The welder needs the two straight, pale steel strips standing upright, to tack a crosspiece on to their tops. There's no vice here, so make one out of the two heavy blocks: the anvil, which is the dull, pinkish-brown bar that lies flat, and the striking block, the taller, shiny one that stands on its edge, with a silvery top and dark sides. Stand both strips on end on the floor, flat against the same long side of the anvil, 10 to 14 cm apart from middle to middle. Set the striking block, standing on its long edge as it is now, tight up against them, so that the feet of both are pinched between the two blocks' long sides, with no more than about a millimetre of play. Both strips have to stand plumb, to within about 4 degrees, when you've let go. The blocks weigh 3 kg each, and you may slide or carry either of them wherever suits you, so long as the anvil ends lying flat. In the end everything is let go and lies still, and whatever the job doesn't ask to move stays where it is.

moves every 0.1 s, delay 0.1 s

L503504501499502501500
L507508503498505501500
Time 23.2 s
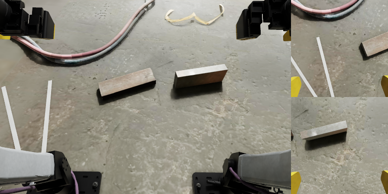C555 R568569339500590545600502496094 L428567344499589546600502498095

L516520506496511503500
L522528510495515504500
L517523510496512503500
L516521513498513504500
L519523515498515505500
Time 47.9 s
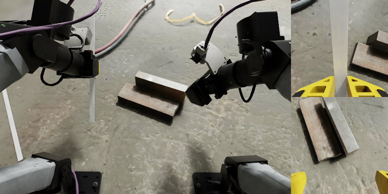C555 R535601332458578545572499570082 L458597345516583554599487491014

R513484486512505512500 L535467511523501498490
R508484489511503509500 L525470512520499498490
R506484488511501509500 L524470512521498497490
R507486484510501511500 L526469511522498497490
R511487481510503512500 L536467508524500496490
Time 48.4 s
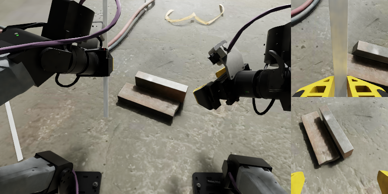C555 R540596329453566558578500563086 L470592345520574565598488484014

R510486478510503513508 L540464508526501495490
R506483477512501513508 L539463509527499494490
R504484477512500513500 L536464509527498493490
R499488480510498511500 L537465509528498493490
R494489482509496509500 L538467509528498492490
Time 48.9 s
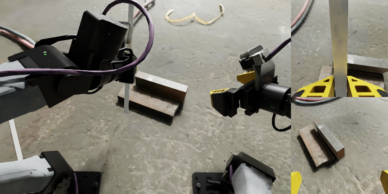C555 R549591323454552572585505552093 L487587342528559576595492472014

R491490485507496508500 L535469509526498492490
R490491489506496505500 L537470508527499491490
R490491492505496502500 L538470507528500491490
R490492494504496501500 L535471505526500491490
R492493496503498501500 L531471505525500491490
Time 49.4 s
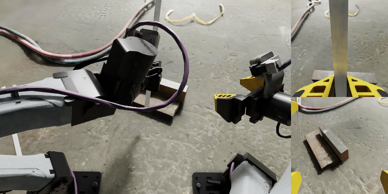C555 R549590320449545573584509553093 L504588342535540585593497464014

R494493497503499501500 L525469506523499490490
R495493497 L521470505522499490490
R496494497 L518472503519499491490
R497496498 L514473502517499491490
R499497499 L510473502514498491490
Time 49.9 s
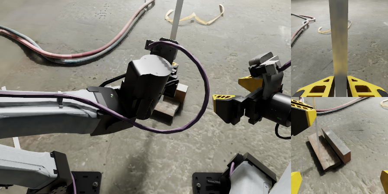C555 R548589319447543573583508555093 L514588342539524589591501459014

R500498500 L508475502512498492490
L507477501511498492490
L507480500511499493490
L508482499510499494490
L507483499510499494490
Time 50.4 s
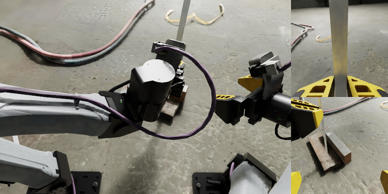C555 R547589319447542574583507555093 L518586342541515590591502458014

L504482499508499494490
L501481499507499494490
L499481499506498494490
L498482499506498494490
L498483499505498495490
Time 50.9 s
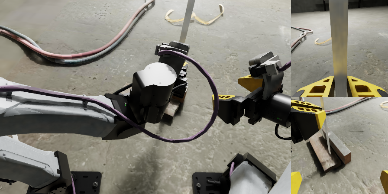C555 R547589319447542574583507555093 L520586342542512590591502458014

L498484499505498495490
L499486499504499496490
L499488500503499496490
L499492500502499498490
L499495500
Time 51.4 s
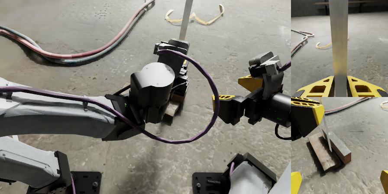C555 R547589319447542574583507555093 L520583342541507591591501459014

L500497500
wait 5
L501498500501501497490
L502497501502501495490
L503504502502501495490
L504514504501501496490
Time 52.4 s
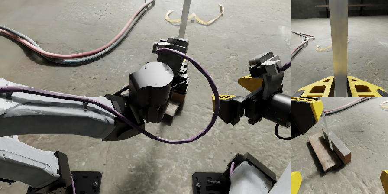C555 R547589319447542574583508555093 L519580342540504591591499460014

L506525506
L507530508499501502490
L506525510
L505519512
L503518509
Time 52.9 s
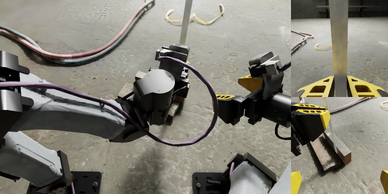C555 R547589319447542574583508555093 L521587344540503591592498460014

L502518506
L502521502
L501523501
L500525501
L500523501
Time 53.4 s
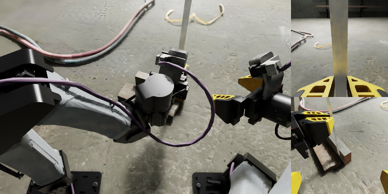C555 R547589319447542574583508555093 L522592346540503591592497460014

L500518501
L501515501499501501490
L501515501
L500516501
L500519501498501503490
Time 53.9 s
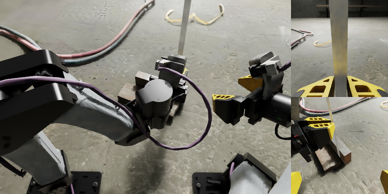C555 R547589319447542574583508555093 L522595346540502591591497460014

L500521501497501504490
L500519500498501504490
L500517500498501504490
L500515500498501503490
L500513500498501503490
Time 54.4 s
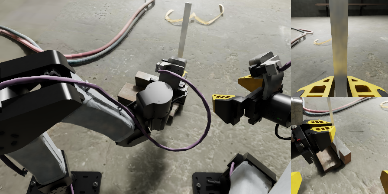C555 R547589319447542574583508555093 L522598346540503591592498460014

L500513500498501503490
L500513500498501503490
L500512500498501503490
L500508501
L500504501
L500502501
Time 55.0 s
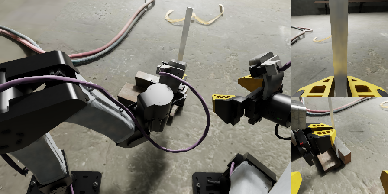C555 R547589319447542574583508555093 L522601345541506591591500459014

hold
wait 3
L500501500500499500514
L500501500500499500507
L499500500500499500515
L500499500500500500507
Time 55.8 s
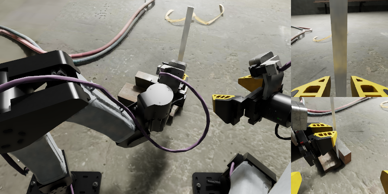C555 R547589319447542574583508555093 L522601346541506591591500459024

L498499496500500500507
L497499493
L491500485
L485499478499499499500
L473497479495497497505
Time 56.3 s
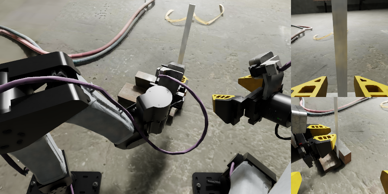C555 R547589319447542574583508555093 L520603343541508591591502458031

L463495485492494496505
L466498493492493497500
L463507498489492499500
L459517502486492502500
L451521503483491502500
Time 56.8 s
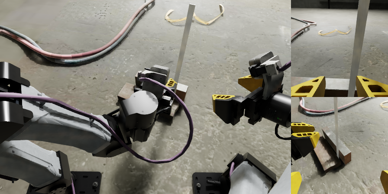C555 R547589319447542574583508555093 L509600339538512592592494462036

L464517500486494502500
L467520498485496502500
L465525498483496503500
L455525499481495503500
L467520497485496503500
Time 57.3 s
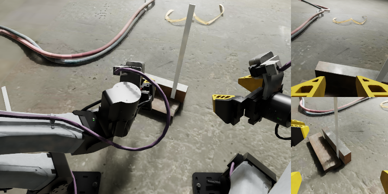C555 R547589319447542574583508555093 L494603341529526592596487474036

L468522494484497503500
L465526494482498504500
L456524496481496502500
L468519495485497502500
L472522492484499502500
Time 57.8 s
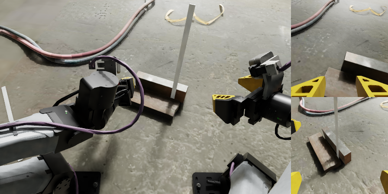C555 R547589319447542574583508555093 L477606343520540590597483486036

L469523491482499502500
L459518494482496500500
L473510493486498499500
L477509493486500499500
L475507494485501499500
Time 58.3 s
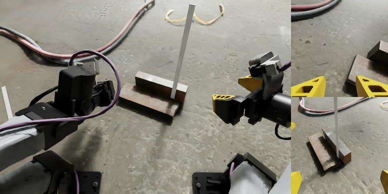C555 R547589319447542574583508555093 L463613342513556582598481498036

L464505496485498499500
L477502495489501499500
L480503493489503499500
L477505493487503499500
L466505495485499499500
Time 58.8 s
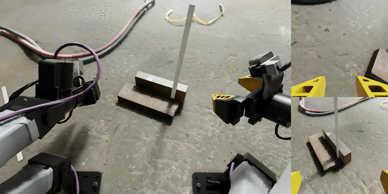C555 R547589319447542574583508555093 L449617341508569572597479509036

L479501497489502499500
L481503494489503499500
L477504491488503499500
L466502491487499499500
L478500494490501499500
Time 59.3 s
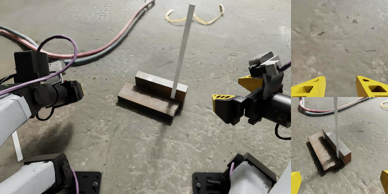C555 R547589319447542574583508555093 L434620340504580560596480521036

L480501492490503499500
L476503490488502499500
L465504489486499498500
L477501491490501499500
L479501490490502499500
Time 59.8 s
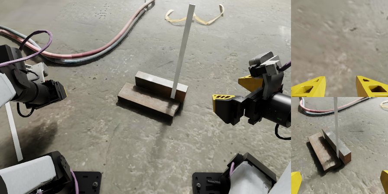C555 R547589319447542574583508555093 L420623338501589546593483531036

L476502488488501498500
L466504488486498498500
L476502490489499499500
L477502486489500499500
L473503483487499499500
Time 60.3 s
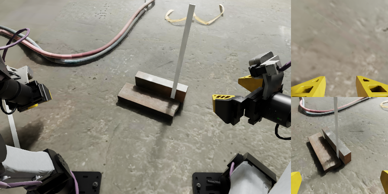C555 R547589319447542574583508555093 L408626335501594534591485538036

L463505480484497499500
L474503484487499499500
L476503482487499499500
L474503479486498499500
L465505477484496499500
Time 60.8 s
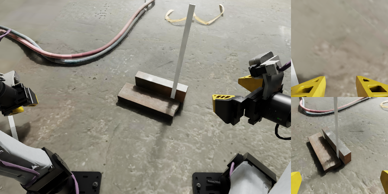C555 R547589319447542574583508555093 L395629331501598521589490545036

L474503480486498499500
L478506481486499498500
L481507481487499498500
L480509481487498498500
L487506484490499498500
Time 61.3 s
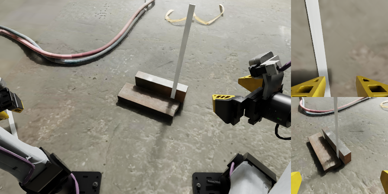C555 R547589319447542574583508555093 L383632326500600508585496552036

L494507488493501498500
L499508491494502498500
L500511493495501498500
L501510493495501498500
L501509494496501499500
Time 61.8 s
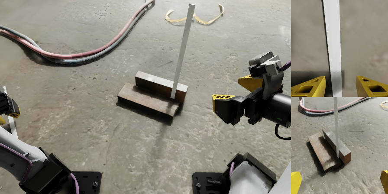C555 R547589319447542574583508555093 L379637324501600502585498553036

L502509494497501499500
L503510493497501498500
L505511492497501497500
L506511491496501497500
L507509492496501497500
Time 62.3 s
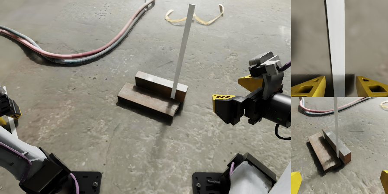C555 R547589319447542574583508555093 L378639324500600502585499553036

L507507492497501497500
L507506492497501497500
L507506492497501497500
L507506492496501498500
L507506492496501498500
L507506492497501497500
L507506492497501497500
L507506492497501497500
L507506492496501498500
L507506492496501498500
L507506492497501497500
L507506492497501497500
L507506492497501497500
L505506496496501498465
L502505500497501497465
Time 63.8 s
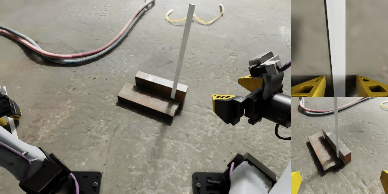C555 R547589319447542574583508555093 L378640324499600502585499553025

L503505500497501497486
L503505499497501497487
L504505499497501497487
L503505499497501497487
L503502499497501497490
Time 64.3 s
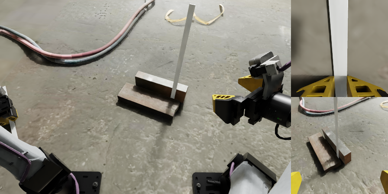C555 R547589319447542574583508555093 L378640324500600501585500553014

L503499499497501498490
L503486500498501498490
L503474501498501498490
L510460509502503499490
L520449515507504500490
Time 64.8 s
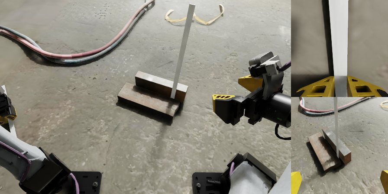C555 R547589319447542574583508555093 L377638325500600501585499553014

L536444523513507501490
L547442530519508501490
L554446534522509500490
L560454532522509497490
L560457531522509497490
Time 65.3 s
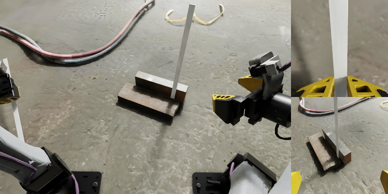C555 R547589319447542574583508555093 L389619336496598519591496542014

L559457531523509497490
L558455531525509498490
L557454531526509498490
L551458526524508498490
L546462521522507498490
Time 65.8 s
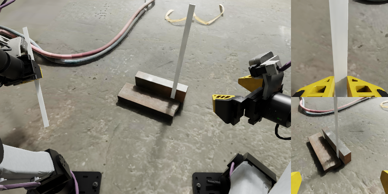C555 R547589319447542574583508555093 L412605346501590545596487525014

L540466518520505498490
L540467516520506498490
L540466516520506499490
L539466515520506499490
L539465513521506500490
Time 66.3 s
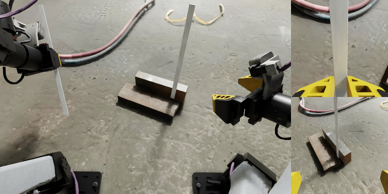C555 R547589319447542574583508555093 L429596352508579561598482511014

L538466511522505500490
L535468510521504500490
L535467510522504500490
L536466510523504500490
L534466509523503500490
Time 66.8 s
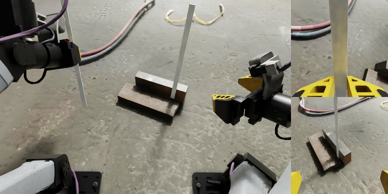C555 R547589319447542574583508555093 L446590353516566573598481495014

L535466508524503499490
L535465508525503499490
L532467507524503498490
L533467506525503498490
L534466505526503497490
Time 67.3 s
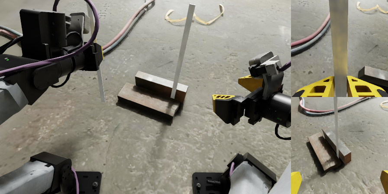C555 R547589319447542574583508555093 L463587354524551582597485481014

L531466504525503497490
L532467504526503496490
L532468505528503496490
L529471505526503496490
L526473505524503497490
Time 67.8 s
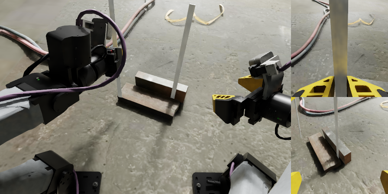C555 R547589319447542574583508555093 L478586353533534588594491468014

L521470505523502496490
L519470504522502495490
L517471502519502495490
L514472501517501495490
L510472501515501495490
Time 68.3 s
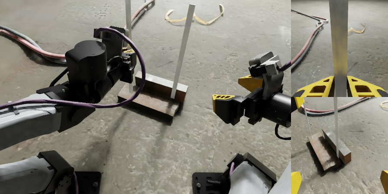C555 R547589319447542574583508555093 L487587353538521590592497462014

L508474500514501496490
L508477500513501496490
L509479499512501496490
L510481499512501496490
L507480499511501496490
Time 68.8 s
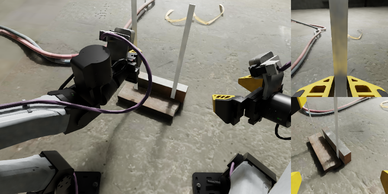C555 R547589319447542574583508555093 L491586354540513591592499460014

L504479499509500496490
L502477499508500496490
L501478499507500496490
L501479499507500497490
L501480499507500497490
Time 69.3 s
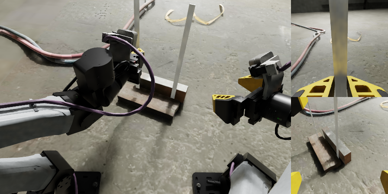C555 R547589319447542574583508555093 L492585354541511591591500459014

L501481499506500497490
L501485499505500497490
L500489499503500498490
L500492500
L500496500
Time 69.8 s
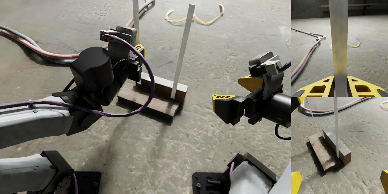C555 R547589319447542574583508555093 L492581353541505591591500459014

L501498501
hold
hold
hold
hold
L500502500
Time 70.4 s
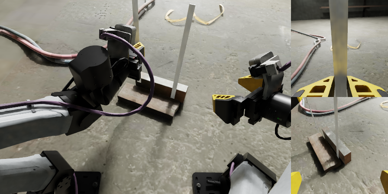C555 R547589319447542574583508555093 L492580353541503591591500459014

L500503500
L500503500
L501500501502500498490
L501497501504500496490
L502503502505500496490
L502510502505500496490
L502519504503501498490
